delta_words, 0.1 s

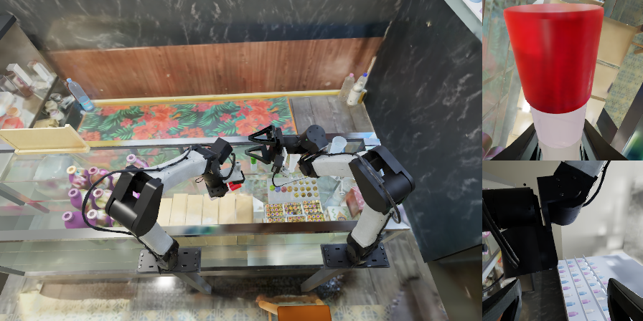R 13 644 462, -98 -15 -11, 15 -99 3, 70. L -99 857 414, 13 99 3, 33 -2 -94, 31. Camera 922, -2 84 54, 100 3 0

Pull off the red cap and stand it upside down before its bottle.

R left 1 up 13 away 5 tipaway 2 cw 1 tipleft 2 close 1 L right 16 up 29 away 4 tipnear 1 ccw 12 tipright 13 close 31
